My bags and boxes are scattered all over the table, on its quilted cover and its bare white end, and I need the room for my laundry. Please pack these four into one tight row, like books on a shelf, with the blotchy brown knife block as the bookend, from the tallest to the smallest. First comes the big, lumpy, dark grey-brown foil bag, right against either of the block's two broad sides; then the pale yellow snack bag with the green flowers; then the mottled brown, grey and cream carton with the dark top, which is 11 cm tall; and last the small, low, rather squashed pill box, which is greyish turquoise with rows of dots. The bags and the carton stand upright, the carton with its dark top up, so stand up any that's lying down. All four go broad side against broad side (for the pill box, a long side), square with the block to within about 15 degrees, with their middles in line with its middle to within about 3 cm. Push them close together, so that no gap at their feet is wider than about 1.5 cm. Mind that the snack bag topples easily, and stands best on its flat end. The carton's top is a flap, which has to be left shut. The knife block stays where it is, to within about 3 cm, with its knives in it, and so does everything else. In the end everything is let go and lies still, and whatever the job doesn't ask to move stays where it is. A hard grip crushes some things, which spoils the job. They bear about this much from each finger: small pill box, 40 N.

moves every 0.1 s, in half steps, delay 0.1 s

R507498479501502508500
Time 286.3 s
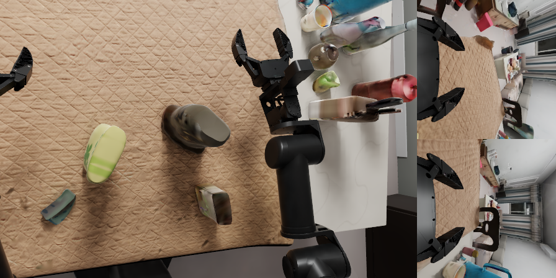C613 R607678323487530594599499514106e618635178 L465675300523559577596500472105e475635171

R515498458501504518500
R524500439500504524500e531492442
R526498433502504525500e544488438
R527496429501502522500
R519498428498502524500
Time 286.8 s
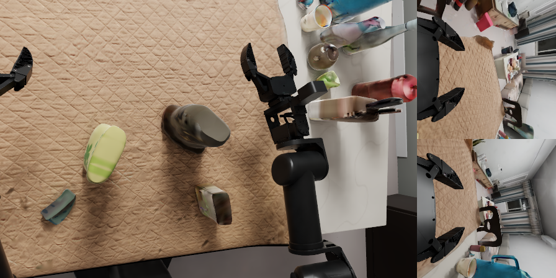C613 R611676312484526595598517511106e623634168 L465675300523559577596500472105e475635171

R525490431498502524500
R525488431498500526500e536474439
R523486431496498526500e548468441
R517486430494496523500
R511480431490492523500
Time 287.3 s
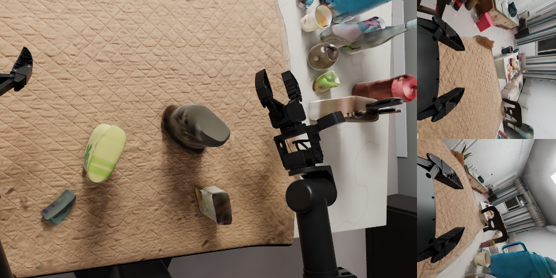C613 R615672295478523595591540511106e629629153 L465675300523559577596500472105e475635171

R511476431486490522500
R506466436483484520500
R497464439479480519500
R491458452478476513500
R484460461476472509500
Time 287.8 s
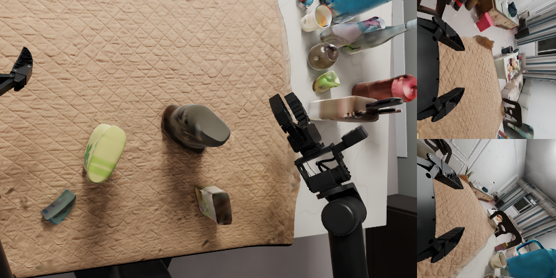C613 R614664278458532585577562515106e642617144 L465675300523559577596500472105e475635171

R480460473477472503500
R479462479476472500500
R472462484476470498500
R473460490481468495500
R469462493483468491500
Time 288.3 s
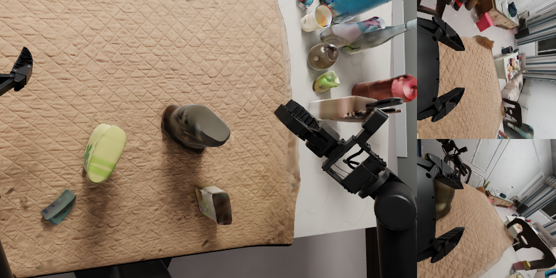C613 R608656272439546564571567519106e658608152 L465675300523559577596500472105e475635171

R468466495481468489500
R463468492484468485500
R463470492486468484500
R457472489489466482500
R459474492491468478500
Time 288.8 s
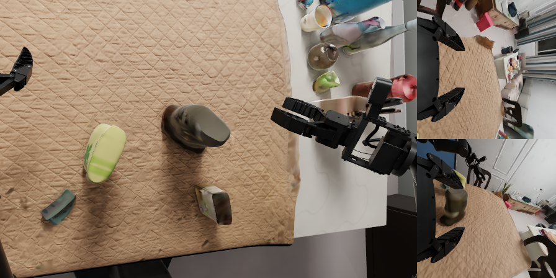C613 R597647268430563534571563531106e670597175 L465675300523559577596500472105e475635171

R459476490494470475500
R457476487498470473500
R458478485502470474500
R456480485504472472500
R458484483507474471500
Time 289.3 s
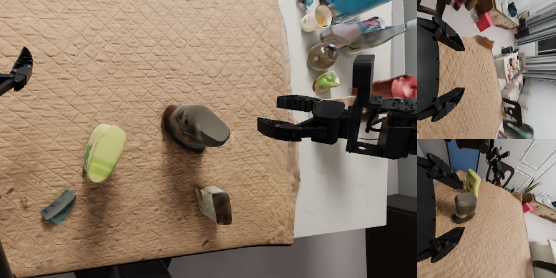C613 R588643264440578516575548546106e670591195 L465675300523559577596500472105e475635171

R458488481510476471500e484478566
R461492478512476472500e484474562
R464496472511476469500
R476498484507486481500
R478502486506488485500
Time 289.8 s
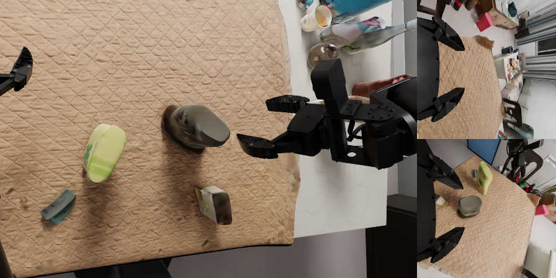C613 R578642258459590513573524564106e665588212 L465675300523559577596500472105e475635171

R482504485509490481500
R475502480507488481500
R486500488504492488500e490484525
R489502492503494492500e493484519
R495504495506494489500
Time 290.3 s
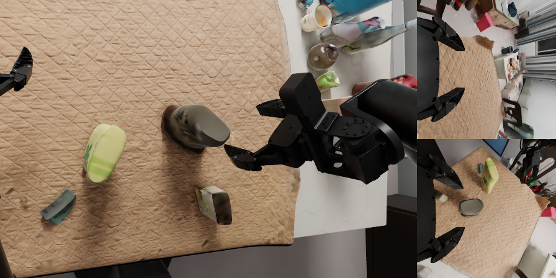C613 R575642255471594515571511570106e661586219 L465675300523559577596500472105e475635171

R489504490506494489500
R486504488505494491500
R488504488504494488500
R490504488503494490500e486480524
R493502495503496494500e496480514
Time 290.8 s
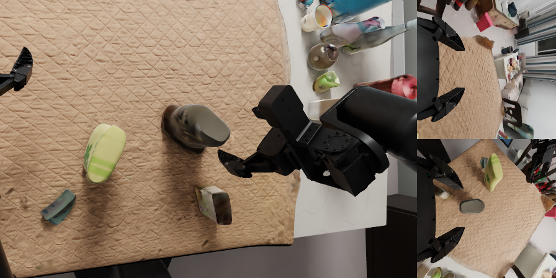C613 R572644253479596518568501573106e658585223 L465675300523559577596500472105e475635171

hold
hold
hold
hold
R495524503503498505500
R491546505509496509500
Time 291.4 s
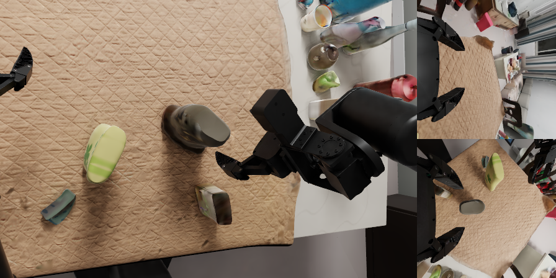C613 R572644253479596520567499574106e657584224 L465675300523559577596500472105e475635171

R490562498508496513500
R488564498506494513500
R488558498505496509495
R488552498503498507495
R486548502499500504489
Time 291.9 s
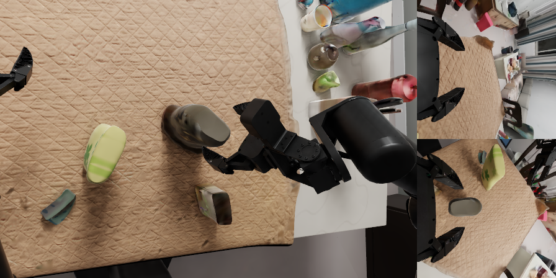C613 R568659256469591527564499577103e659594216 L465675300523559577596500472105e475635171

R485546504498500502491
R490528502500500500460
R497512495498500500460
R500502498500500500460
R500502498500500500460
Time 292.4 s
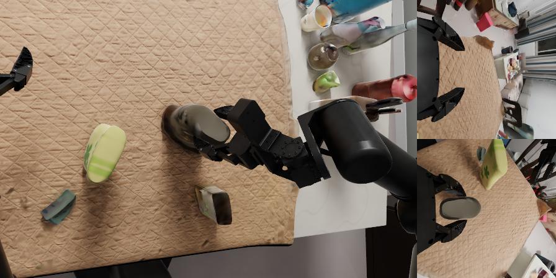C613 R566665257469591526564500577067e657597215 L465675300523559577596500472105e475635171

R500502498500500500460
R500504498498500500460
R500504498498500500460
R502502498500500500460
R502460498
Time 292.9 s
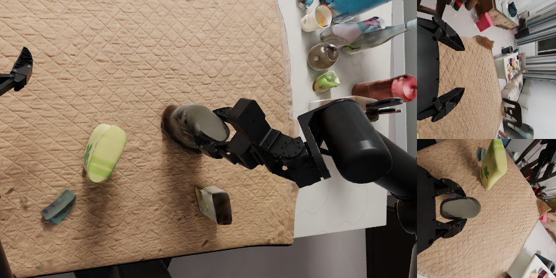C613 R566665257468591526564500577060e657597216 L465675300523559577596500472105e475635171

R502418498
R496432512
R499472518
R501494506
R499496504
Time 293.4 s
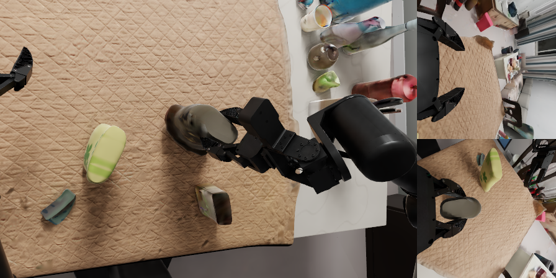C613 R566655256469591526564500577059e658593218 L465675300523559577596500472105e475635171

R499496504
R499496504
R499496504
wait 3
R525502508505496497490
R550504518509494495490
R567502522511494494490
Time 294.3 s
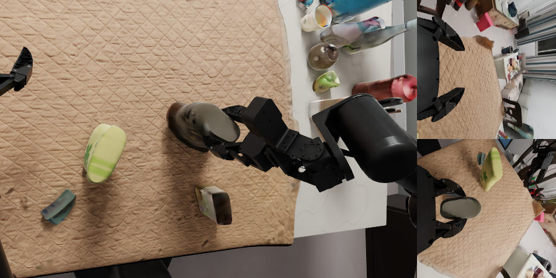C613 R569655258469591528562498578059e660592216 L465675300523559577596500472105e475635171

R568500519511494494490
R570498519509492493490
R572496517509492493490
R573494515507494493490
R571494513505494495490
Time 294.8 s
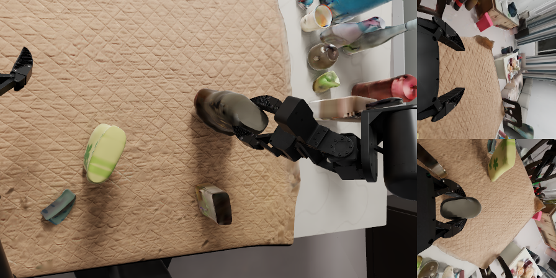C613 R589654264472590534556487582059e670583205 L465675300523559577596500472105e475635171

R571490511501492496490e534444453
R573488509499492496490
R573486509499492496490
R574486507496494497490
R572486503494494499490
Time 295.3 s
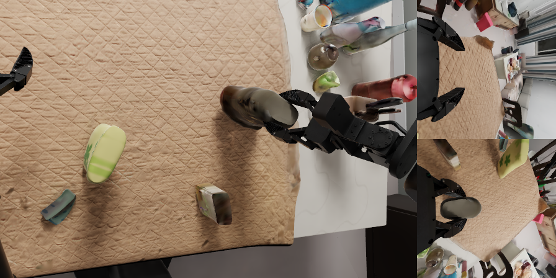C613 R604651266471591531549487586059e676572194 L465675300523559577596500472105e475635171

R574484503492494501490
R577482500490494500490
R577482498488494500490
R576482495488494502490
R574482493487494504490
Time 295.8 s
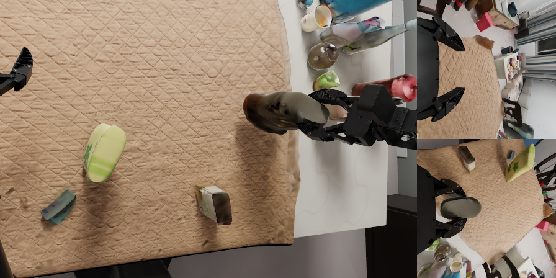C613 R623646265467593518542497591059e679562184 L465675300523559577596500472105e475635171

R576484489487496504490
R575486487485496504490
R575488483485494504490
R573488483487492504490
R574490479490494502490
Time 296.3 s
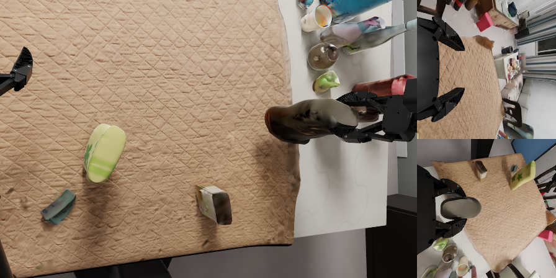C613 R639642262462592505535509593059e679558179 L465675300523559577596500472105e475635171

R573492475491494503490
R573496473493492503490
R575498471493492503490
R574502467497492504490
R572506466500492502490
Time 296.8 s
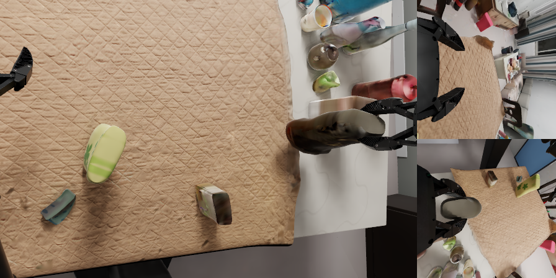C613 R658639255458591497525515596059e679554175 L465675300523559577596500472105e475635171

R573512463502492500490
R570516464506492499490
R571520462508492499490
R569522460508492499490
R567530460510492498490e499488496
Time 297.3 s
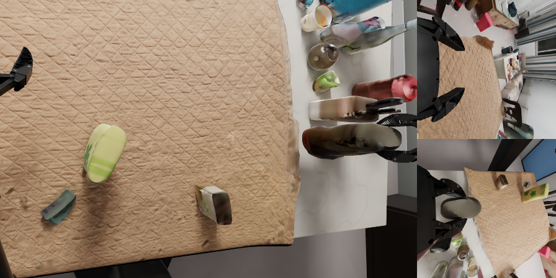C613 R672641248458591499516509598059e679552172 L465675300523559577596500472105e475635171

R563534461512494498490e498492498
R539524472
R526532486502500498490
R518540501504498499490
R516546498502498500490
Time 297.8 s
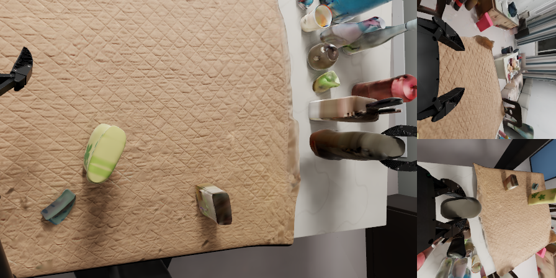C613 R683649243459591504511500599059e679553173 L465675300523559577596500472105e475635171

R510536502
R506530503
R503524505
R503520505
R504518503
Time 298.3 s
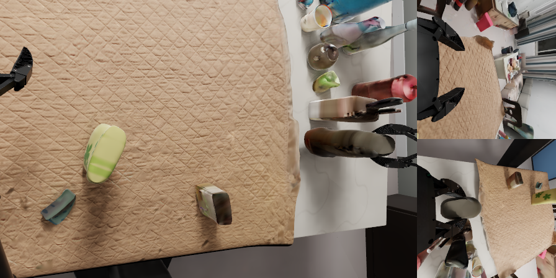C613 R684656244459591504511500599059e679558176 L465675300523559577596500472105e475635171

R502516502
R502516502
R502518502
R502512500
R502506498
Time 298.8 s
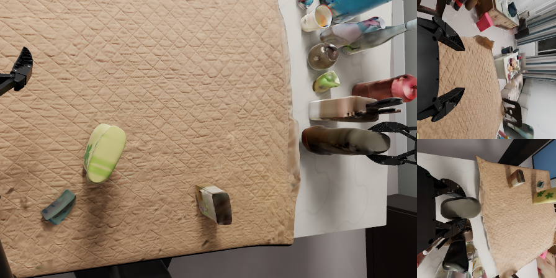C613 R684659245459591505511500599059e679560178 L465675300523559577596500472105e475635171

R503502496
R503502496
R503502496
R503502496
hold
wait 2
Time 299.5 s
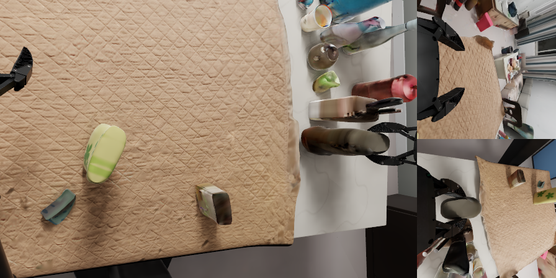C613 R684660245459591504511500599059e679561178 L465675300523559577596500472105e475635171

hold
R510514502
R518528503500502498490
R520536501
R518532501500502498490
R514524500
R507512507
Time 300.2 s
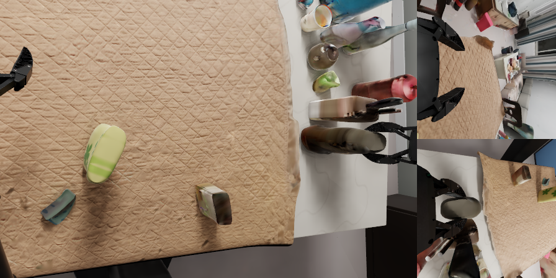C613 R689666245460592506512499599059e679566181 L465675300523559577596500472105e475635171

R502504514
R501502520
R501500520
R502500516
R501502508
